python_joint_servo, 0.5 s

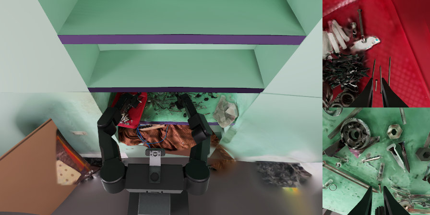R joints -61 14 47 -42 -47 11 84, 621 -181 27, 9 6 -99, 46 -89 -1, 16. L joints 71 -21 -79 36 71 -21 -62, 648 199 24, 21 -16 -96, -60 -80 0, 13. Camera -166 -35 1258, 54 1 -84, 1 -100 0
right.servo_j([-1.068, 0.249, 0.818, -0.739, -0.818, 0.187, 1.466])
right.gripper.move(0.016)
left.servo_j([1.234, -0.368, -1.376, 0.632, 1.242, -0.371, -1.076])
left.gripper.move(0.013)

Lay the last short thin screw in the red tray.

right.servo_j([-1.072, 0.253, 0.827, -0.726, -0.814, 0.189, 1.462])
right.gripper.move(0.017)
left.gripper.move(0.014)
